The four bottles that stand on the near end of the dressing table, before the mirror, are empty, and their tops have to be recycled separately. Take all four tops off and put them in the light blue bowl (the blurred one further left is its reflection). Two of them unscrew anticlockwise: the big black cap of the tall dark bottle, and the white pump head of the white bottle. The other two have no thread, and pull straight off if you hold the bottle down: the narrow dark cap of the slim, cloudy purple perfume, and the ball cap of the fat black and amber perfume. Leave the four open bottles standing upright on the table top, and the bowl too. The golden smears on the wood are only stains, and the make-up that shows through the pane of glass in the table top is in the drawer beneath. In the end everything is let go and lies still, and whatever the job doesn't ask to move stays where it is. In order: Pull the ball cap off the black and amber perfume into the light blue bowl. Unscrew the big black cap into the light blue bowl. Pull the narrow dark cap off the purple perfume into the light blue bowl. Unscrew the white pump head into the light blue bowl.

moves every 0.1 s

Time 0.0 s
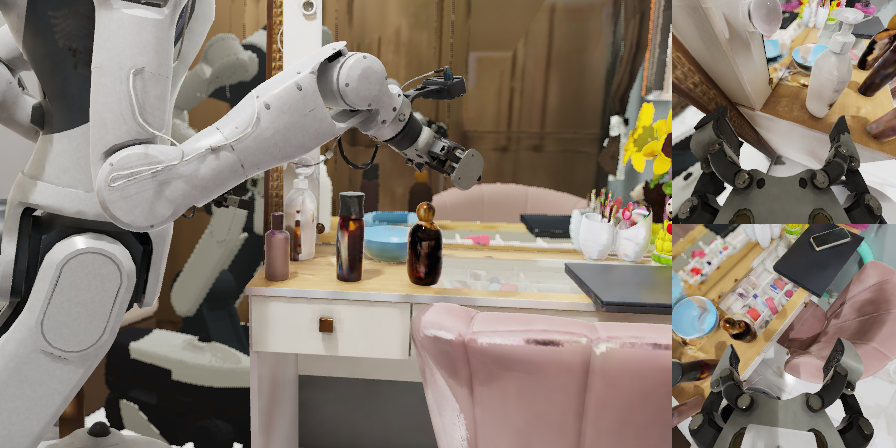C512 R549534498571556543551501414121e441531442 L458560591594522524525501403121e339498552

R499503502501498499479 L506493498500503501460
R498506503502496498479 L512485495501506502460
R497511503503495499487 L518476493501509502460
R497512504503494498500 L521473491501510503478
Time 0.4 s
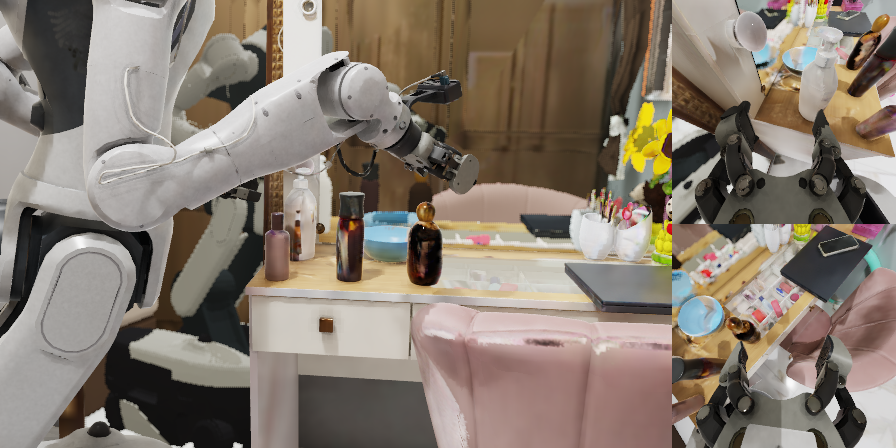C512 R549535500570551550557503418100e439530440 L463554588595526515515502401074e338498556

R497513504503494498500 L523471492502510503490
R496514503503494498500 L525472490502511503500
R496514503503494498500 L526473489502511503500
R496514503503494498500 L527473489502511502500
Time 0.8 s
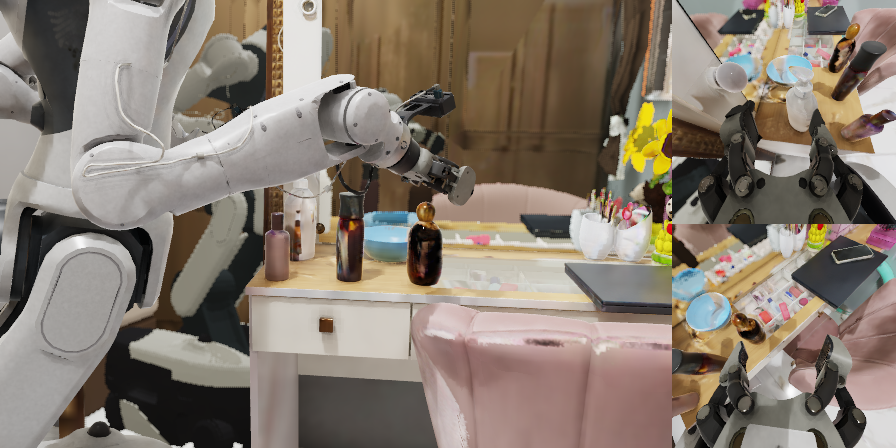C512 R548539503567545559565504424100e436530437 L473544583595532500499504400068e340501563

R497510501502496499500 L518482494501507501500
R497510501502496499500 L519484493501506501500
R497510504503494498500 L524484488501509503500
R497514504503494498500 L531478485501511502500
